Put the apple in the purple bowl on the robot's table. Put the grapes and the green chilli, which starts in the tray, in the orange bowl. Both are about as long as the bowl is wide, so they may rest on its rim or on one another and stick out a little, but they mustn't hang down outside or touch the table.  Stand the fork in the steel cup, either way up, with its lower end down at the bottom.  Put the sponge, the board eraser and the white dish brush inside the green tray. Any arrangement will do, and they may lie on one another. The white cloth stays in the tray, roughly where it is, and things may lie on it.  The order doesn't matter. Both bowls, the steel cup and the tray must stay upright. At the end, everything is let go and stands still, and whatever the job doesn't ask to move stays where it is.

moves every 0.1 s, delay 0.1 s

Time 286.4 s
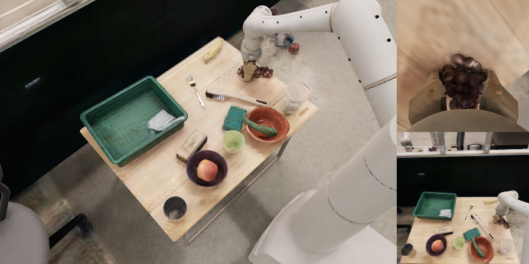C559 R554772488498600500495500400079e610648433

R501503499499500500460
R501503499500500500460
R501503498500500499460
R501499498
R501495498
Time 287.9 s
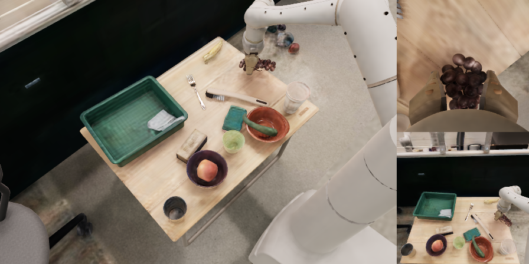C559 R555761488499600500495500400079e612642431

R499497500
hold
hold
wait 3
R501492493
R502484486500502501490
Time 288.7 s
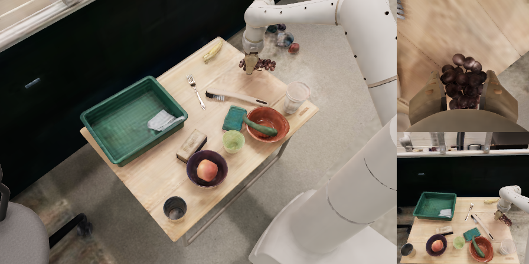C559 R554758486499600500494500400079e615637428

R504467470500505500490
R505454457500507500490
R505447444500508500490
R508449437500509500490
R508464433500509500490
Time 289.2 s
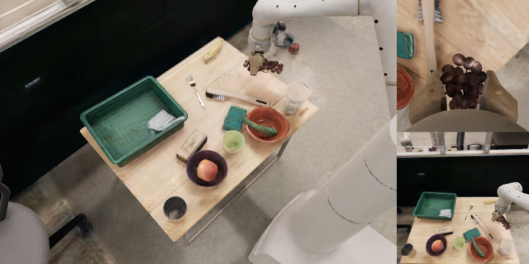C559 R557735461498600500478499402079e624620417

R508479433500510500490
R509503431500510499490
R509518432500510500490
R509535439500507499490
R508543448500506499490
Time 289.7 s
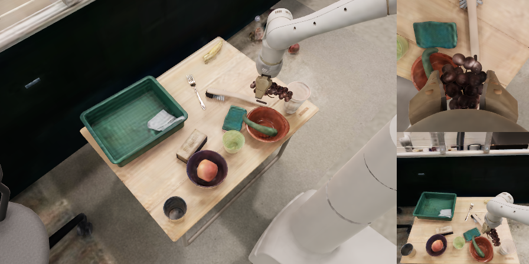C559 R560739432498600501461500408079e630610408

R505541462499504499490
R504535474499502500490
R502525488
R502519494
R501513498
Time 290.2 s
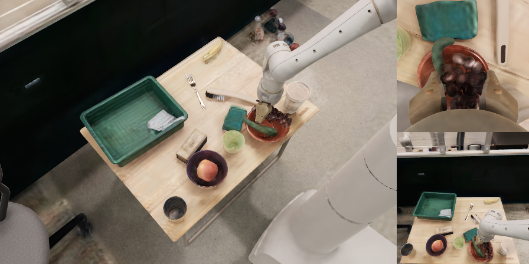C559 R561754421498600501456500410079e627614412

R502511498
R502507499
R502504499
R502502499
R501502499
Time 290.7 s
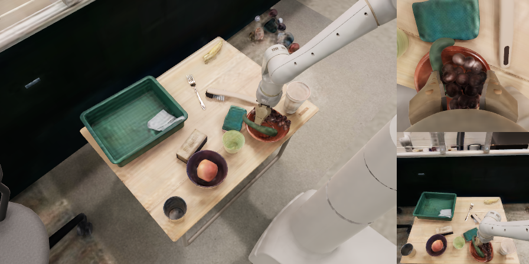C559 R561756421498600501457500410079e626615413

R501502499
hold
hold
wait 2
R500500500500500499516
R500499500500500499516
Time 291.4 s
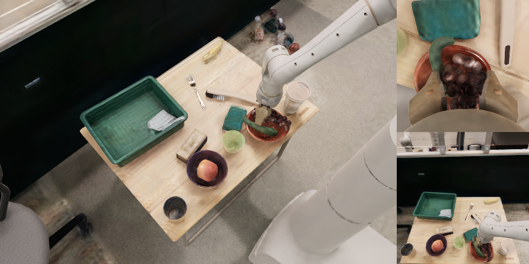C559 R561757421498600500457500410079e626615413

R500499500500500500514
R500498501
R499494501
R499490500
R499481500
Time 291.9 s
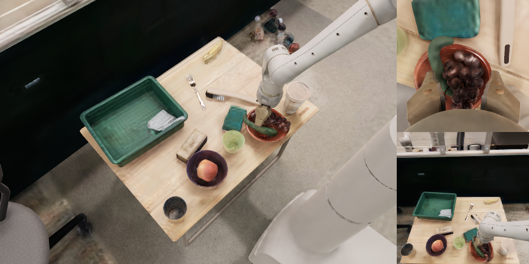C559 R562755420498600500457500410093e626614412

R498474501
R494472507500499500500
R491474511500498500500
R484482524501497501500
R479490534501495501500
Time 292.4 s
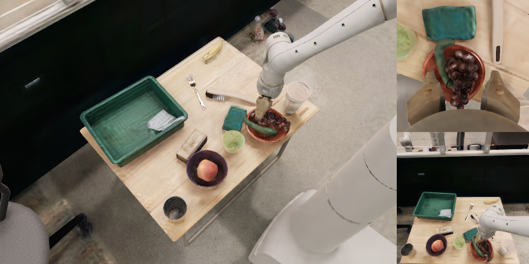C559 R559744425498600500460500408093e627612410

R472502543500493500500
R467510550500492500500
R470519546500493500500
R475523540500494500500
R483519527500496500500
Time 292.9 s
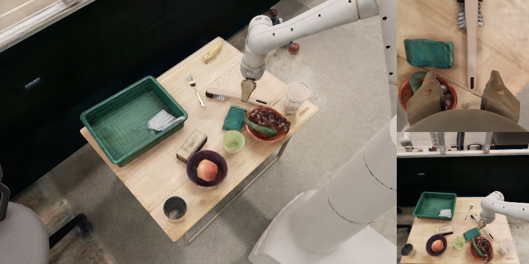C559 R545750447498600500473500404093e618620418

R488512517500498500500
R494505508
R497501503
hold
hold
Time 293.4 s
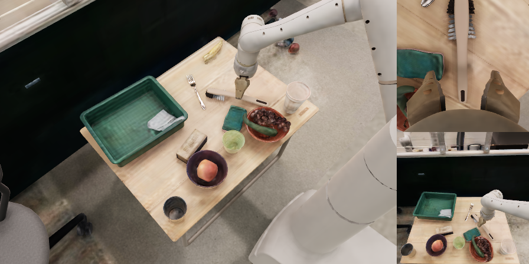C559 R543753452498600500475500403093e613626423

hold
hold
R500508500500500500460
R500517500500500500460
R500528499499500500464
R500533499499500500484
